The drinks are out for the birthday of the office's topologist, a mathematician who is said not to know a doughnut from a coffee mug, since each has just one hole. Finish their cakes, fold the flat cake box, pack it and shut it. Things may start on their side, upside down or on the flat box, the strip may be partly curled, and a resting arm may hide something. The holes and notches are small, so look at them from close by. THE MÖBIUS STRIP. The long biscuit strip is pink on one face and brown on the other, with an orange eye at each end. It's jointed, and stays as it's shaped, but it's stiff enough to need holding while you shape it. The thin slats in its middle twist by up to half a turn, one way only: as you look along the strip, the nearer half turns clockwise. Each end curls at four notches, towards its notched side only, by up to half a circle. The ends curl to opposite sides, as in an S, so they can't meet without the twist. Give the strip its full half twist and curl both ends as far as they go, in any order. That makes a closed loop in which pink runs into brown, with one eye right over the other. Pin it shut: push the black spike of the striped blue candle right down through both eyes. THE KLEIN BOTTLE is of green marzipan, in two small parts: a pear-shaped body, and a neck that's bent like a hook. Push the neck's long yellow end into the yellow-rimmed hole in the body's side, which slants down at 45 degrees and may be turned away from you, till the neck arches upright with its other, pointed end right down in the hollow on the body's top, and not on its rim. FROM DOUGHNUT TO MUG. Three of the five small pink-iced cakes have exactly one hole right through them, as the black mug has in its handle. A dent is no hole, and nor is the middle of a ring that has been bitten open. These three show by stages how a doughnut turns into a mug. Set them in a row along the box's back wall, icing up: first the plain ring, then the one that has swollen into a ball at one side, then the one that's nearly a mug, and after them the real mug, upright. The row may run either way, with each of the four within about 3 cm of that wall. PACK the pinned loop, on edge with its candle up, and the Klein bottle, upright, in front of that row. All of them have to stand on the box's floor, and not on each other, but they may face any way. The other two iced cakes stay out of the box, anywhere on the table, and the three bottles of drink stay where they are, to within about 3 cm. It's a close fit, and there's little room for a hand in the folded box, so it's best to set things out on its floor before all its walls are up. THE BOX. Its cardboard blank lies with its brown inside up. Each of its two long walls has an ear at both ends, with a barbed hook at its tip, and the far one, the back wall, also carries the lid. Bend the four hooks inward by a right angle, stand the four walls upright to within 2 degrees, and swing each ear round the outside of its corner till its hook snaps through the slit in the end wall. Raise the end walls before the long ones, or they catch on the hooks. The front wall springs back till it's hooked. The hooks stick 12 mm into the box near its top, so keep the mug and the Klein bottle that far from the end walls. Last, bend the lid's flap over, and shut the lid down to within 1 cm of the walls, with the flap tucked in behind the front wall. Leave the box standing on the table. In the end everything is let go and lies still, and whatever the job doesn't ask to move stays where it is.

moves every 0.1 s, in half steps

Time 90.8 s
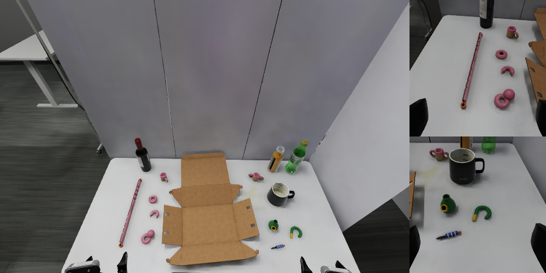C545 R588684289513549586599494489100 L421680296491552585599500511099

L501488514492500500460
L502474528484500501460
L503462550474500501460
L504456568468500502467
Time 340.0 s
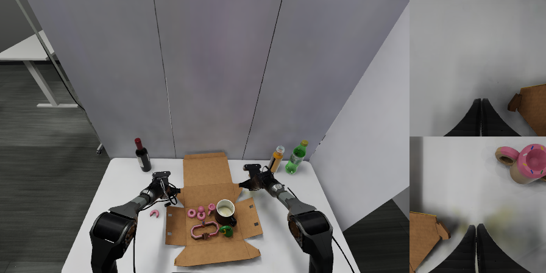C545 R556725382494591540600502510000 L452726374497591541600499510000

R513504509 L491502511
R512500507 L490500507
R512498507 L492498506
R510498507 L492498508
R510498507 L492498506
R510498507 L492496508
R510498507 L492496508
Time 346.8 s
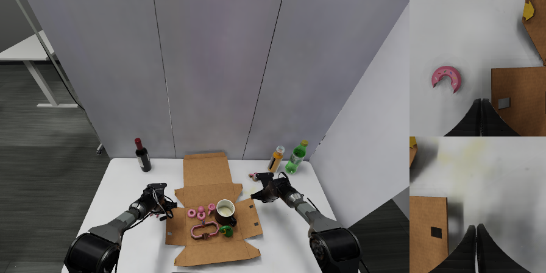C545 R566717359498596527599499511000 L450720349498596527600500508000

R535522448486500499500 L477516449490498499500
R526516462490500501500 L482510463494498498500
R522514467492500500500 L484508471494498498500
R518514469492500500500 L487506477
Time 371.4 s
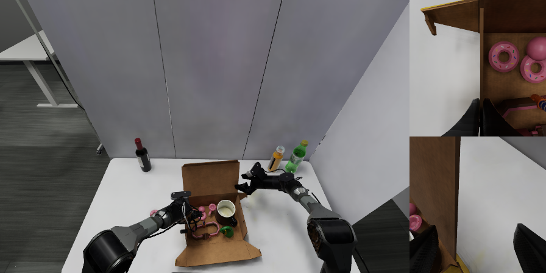C545 R539703374429559538555513582067 L477720340498596527600500510002

R521484455469522510500
R515486455465526512500
R514490463463528512500
R514492469461530512500
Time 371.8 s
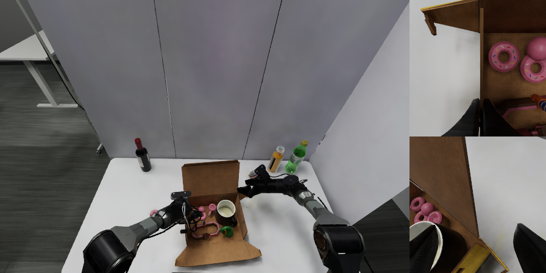C545 R541701367430562535564532570067 L477720340498596527600500510002

R517496479461532512500
R517498485463532512500
R518504495463532512500
R516508503463532510500
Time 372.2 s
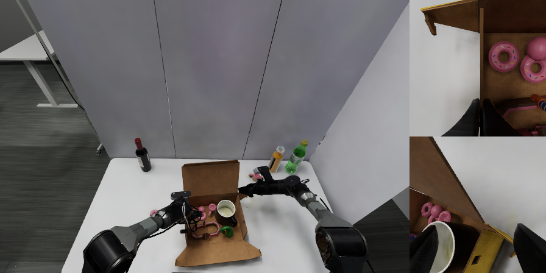C545 R543702364432565533571550549067 L477720340498596527600500510002

R517512513465534510500
R517516525465534510500
R516516529470530508500
R514514529476524505500
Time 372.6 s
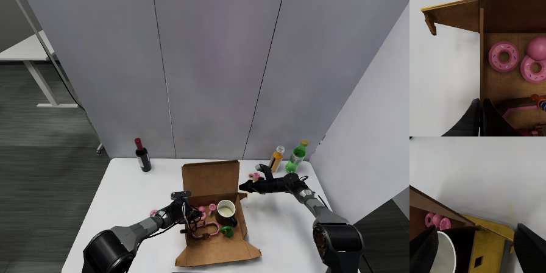C545 R544705367434568532575561525067 L477720340498596527600500510002

R511510525484518505500
R509508522488514505500
R509506520490512503500
R509504522492512502500
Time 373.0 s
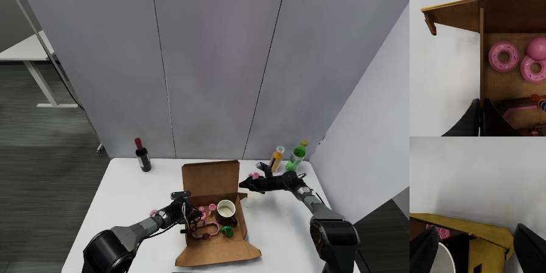C545 R545707370435569531575564515067 L477720340498596527600500510002

R509504522494510502500
R509504520494508502500
R509502514498506500500
R506498508
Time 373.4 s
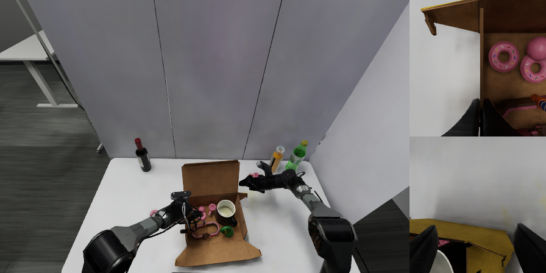C545 R545708372435570531575565510067 L477720340498596527600500510002

R506496506
R506496506
R506496506
R504496506
R506496506
R506496506
R506496506
R506496506
R506496506
R504496506
R504496506
R502496506
R502496504
R502496504
R502496504
R502496504
R502496504
R502496504
R502496504
R500496502
hold
R511508487498504494500
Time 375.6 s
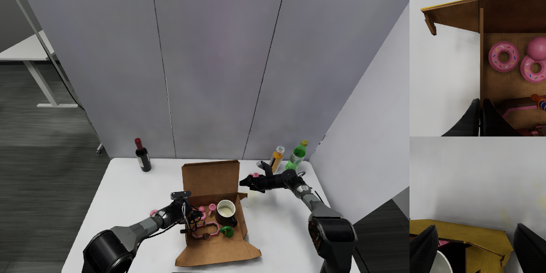C545 R546708372436570531575565510067 L477720340498596527600500509002

R523518475495506486500
R542530460493510474500
R555538453494512466500
R542528466497508474500
